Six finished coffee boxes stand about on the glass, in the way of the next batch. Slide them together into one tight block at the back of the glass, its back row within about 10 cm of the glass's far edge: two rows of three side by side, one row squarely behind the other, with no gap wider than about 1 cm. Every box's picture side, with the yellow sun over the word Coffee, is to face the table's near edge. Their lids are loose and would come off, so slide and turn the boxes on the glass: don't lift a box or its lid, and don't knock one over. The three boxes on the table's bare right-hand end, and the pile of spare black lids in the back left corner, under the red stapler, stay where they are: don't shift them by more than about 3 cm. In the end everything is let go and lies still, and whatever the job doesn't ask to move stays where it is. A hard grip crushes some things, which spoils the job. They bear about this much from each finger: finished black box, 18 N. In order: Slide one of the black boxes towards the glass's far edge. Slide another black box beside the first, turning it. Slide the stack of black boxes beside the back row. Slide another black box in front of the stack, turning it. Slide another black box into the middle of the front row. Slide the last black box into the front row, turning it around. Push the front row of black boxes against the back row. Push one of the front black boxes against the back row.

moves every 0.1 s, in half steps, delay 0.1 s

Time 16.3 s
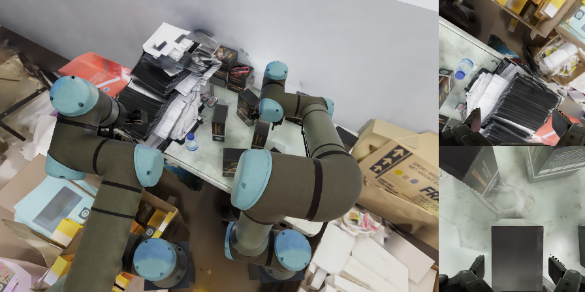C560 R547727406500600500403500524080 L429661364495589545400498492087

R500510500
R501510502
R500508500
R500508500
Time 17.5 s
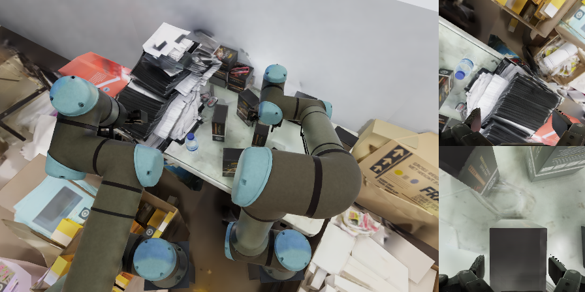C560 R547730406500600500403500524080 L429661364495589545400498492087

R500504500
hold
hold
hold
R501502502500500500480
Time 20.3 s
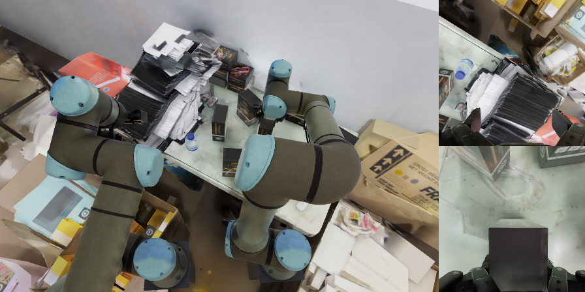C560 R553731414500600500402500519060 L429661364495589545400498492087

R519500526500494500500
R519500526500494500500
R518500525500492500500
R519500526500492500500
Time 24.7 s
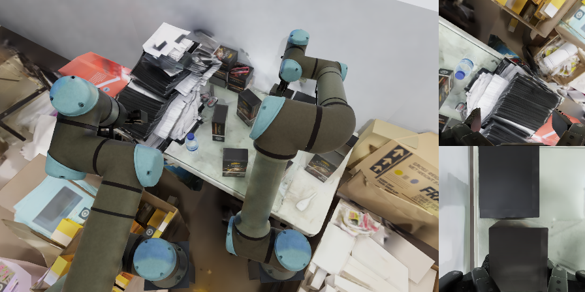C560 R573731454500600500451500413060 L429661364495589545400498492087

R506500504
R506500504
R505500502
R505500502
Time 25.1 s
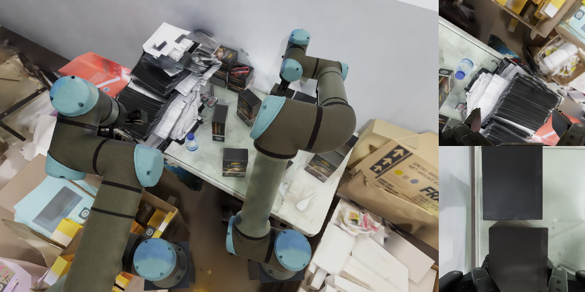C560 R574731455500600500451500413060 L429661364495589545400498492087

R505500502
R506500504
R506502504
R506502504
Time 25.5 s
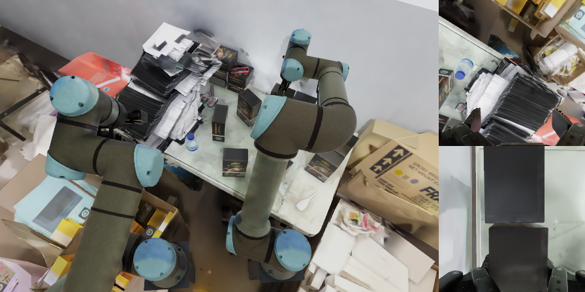C560 R575731455500600500451500413060 L429661364495589545400498492087

R506500504
R505500502
hold
hold
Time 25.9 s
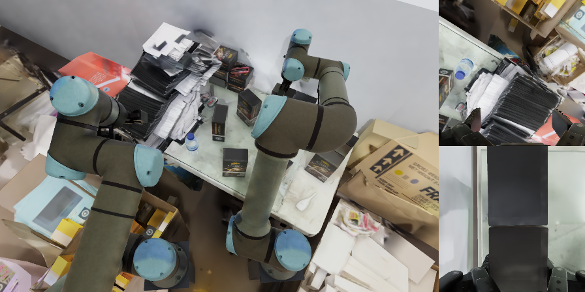C560 R576731455500600500451500413060 L429661364495589545400498492087

hold
hold
R501498502500498500520
R501498502500498500520
R501492502500500500519
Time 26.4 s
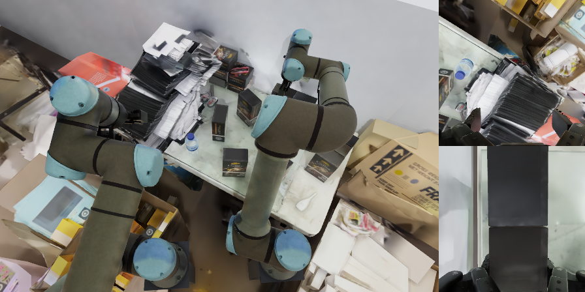C560 R576731455500600500451500413061 L429661364495589545400498492087

R500486500500500500506
R500464500
R500446500
R501428502
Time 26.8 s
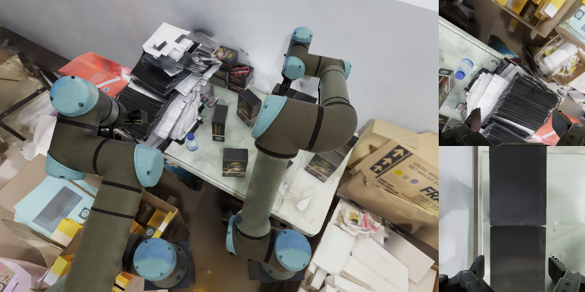C560 R576729455500600499451499413080 L429661364495589545400498492087

R500426500
R500450500
R500476500
R500496500
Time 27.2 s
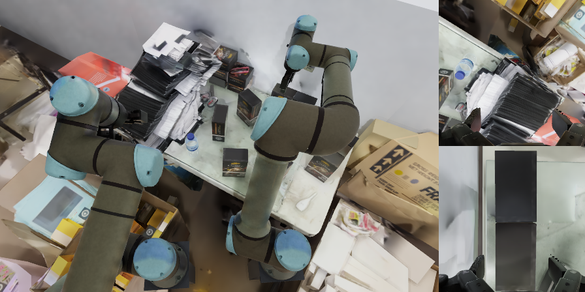C560 R576717455500600500451500413080 L429661364495589545400498492087

R500496500
R498496501
R498496501
R500496500
R500496500
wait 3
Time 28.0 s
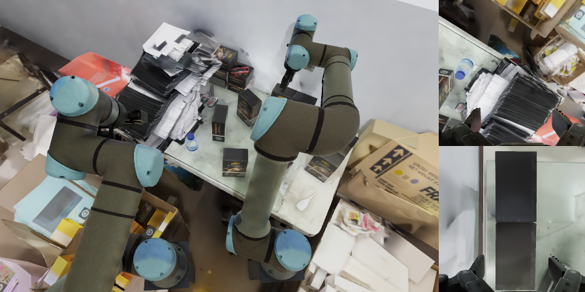C560 R576717455500600500451500413080 L429661364495589545400498492087

R491500500500504500500
R464502495500510500500
R429504490500520500500
R396506481500528500500
R376508472500534500500
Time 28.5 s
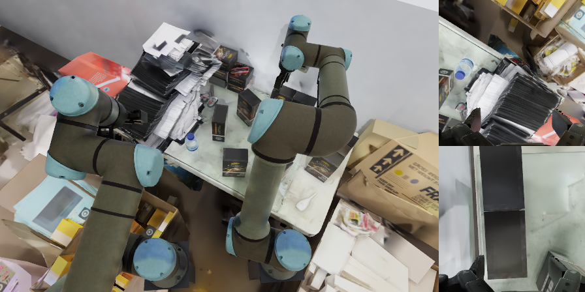C560 R568717454500600500445500417080 L429661364495589545400498492087

R370508464500536500500
R375510460500536500500
R389508462500534500500
R411508467500528500500
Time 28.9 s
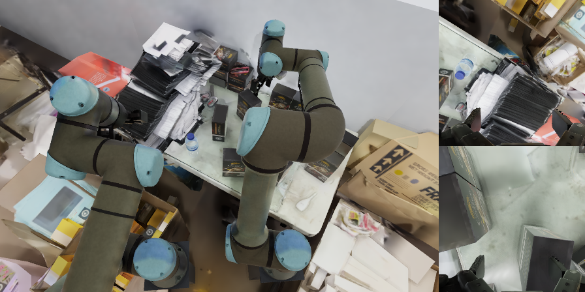C560 R545718448500600500427500431080 L429661364495589545400498492087

R442506476500518500500
R474504488500508500500
R494502496
hold
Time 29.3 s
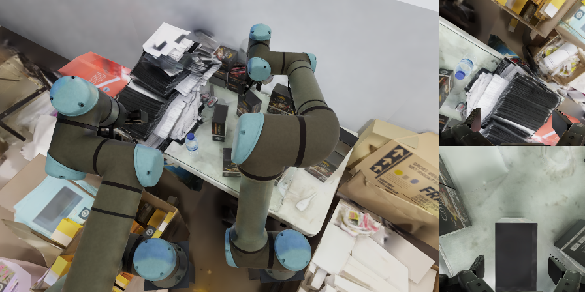C560 R535719444500600500421500439080 L429661364495589545400498492087

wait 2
R502510499
R499520498
R499522498
R500522500
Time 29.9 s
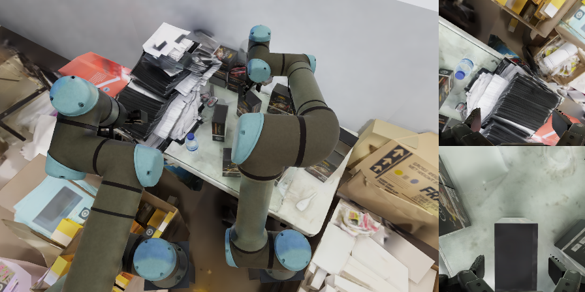C560 R535720444500600501420500439080 L429661364495589545400498492087

R500520500
R500522500
R500520500
R500520500
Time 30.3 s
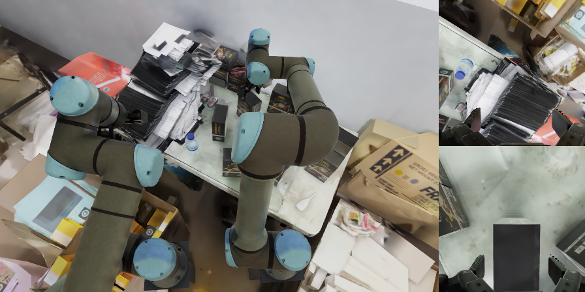C560 R535723444500600501420500439080 L429661364495589545400498492087

R500518500
R501516497
R500514500
R500514500
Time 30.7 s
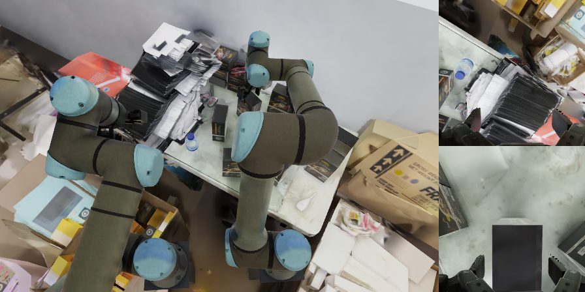C560 R535726444500600501420500439080 L429661364495589545400498492087

R500514500
R500512500
R500512500
R500510500
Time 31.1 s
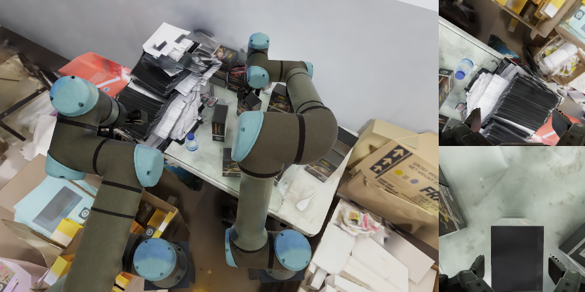C560 R535727444500600501420500439080 L429661364495589545400498492087

R500510500
R501510497
R500510500
R500510500
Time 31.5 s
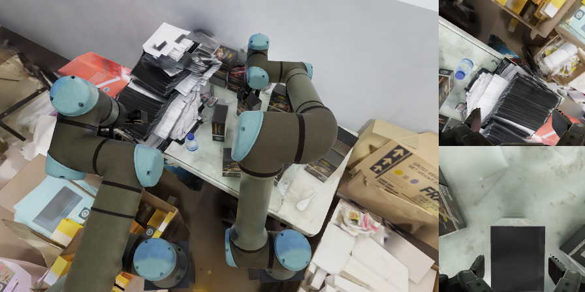C560 R535728444500600501420500439080 L429661364495589545400498492087

R500510500
R500508500
R500510500
R500510500
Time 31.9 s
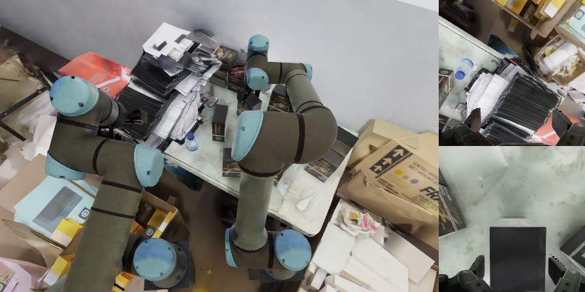C560 R535729444500600501420500439080 L429661364495589545400498492087

R500510500
R501508497
R500506500
R500506500
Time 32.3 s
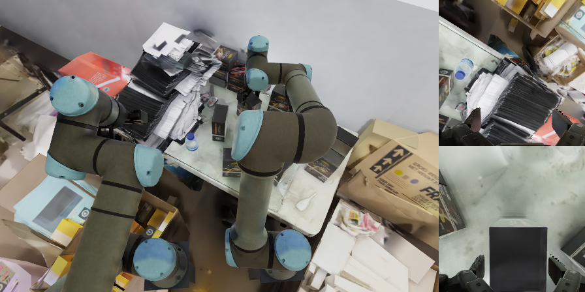C560 R535730444500600501420500439080 L429661364495589545400498492087

hold
hold
hold
hold
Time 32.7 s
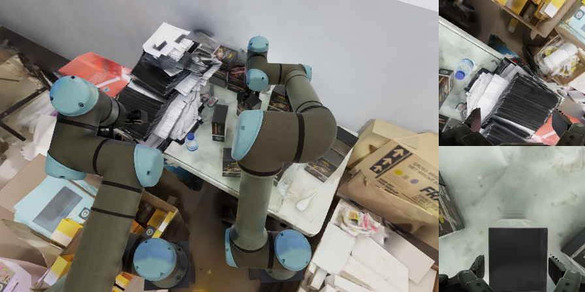C560 R535731444500600500420500439080 L429661364495589545400498492087

hold
R500500500500500500480
R500500500500500500480
R500500500500500500481
hold
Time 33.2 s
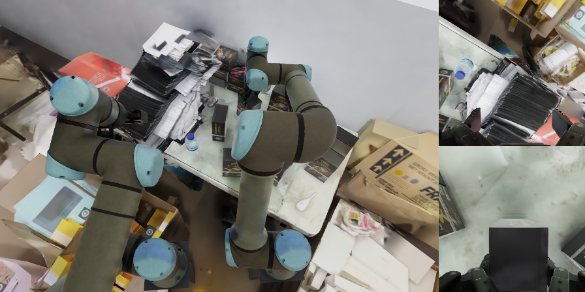C560 R535731444500600500420500439062 L429661364495589545400498492087

hold
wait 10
R504500509500494500500
R509500520500488500500
R514500529500486500500
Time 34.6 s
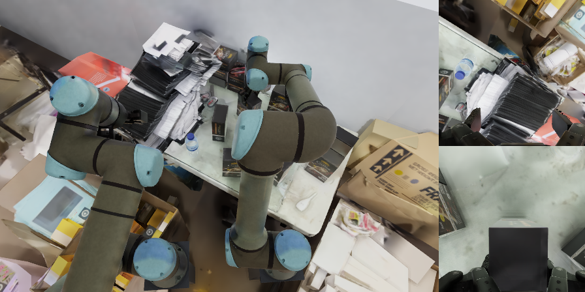C560 R535731445500600500421500439060 L429661364495589545400498492087

R516500528500486500500
R516500528500486500500
R515500526498484501500
R514500529498486501500
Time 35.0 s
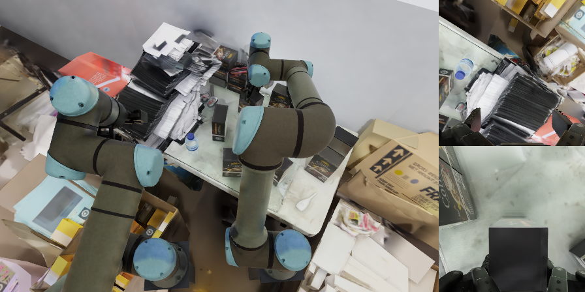C560 R538731450500600501427500432060 L429661364495589545400498492087

R513500527500486500500
R514502529500486500500
R515502526500486500500
R517500527500486500500
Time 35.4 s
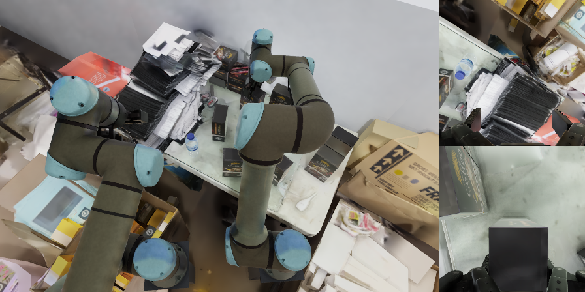C560 R540731456500600500435500424060 L429661364495589545400498492087

R516500525500488500500
R517500527500488500500
R516502525500488500500
R512500516500492500500
